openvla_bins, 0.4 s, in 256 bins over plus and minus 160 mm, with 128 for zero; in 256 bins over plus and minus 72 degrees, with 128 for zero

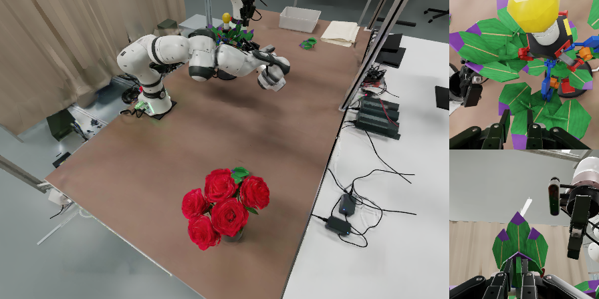R 109 -633 1196, -61 -79 3, 73 -55 41, 16. L 128 -761 1248, -9 91 40, -48 -39 79, 24. Camera 866, -3 -60 -80

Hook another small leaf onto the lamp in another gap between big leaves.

145 160 113 90 130 137 48 128 128 128 128 128 128 70
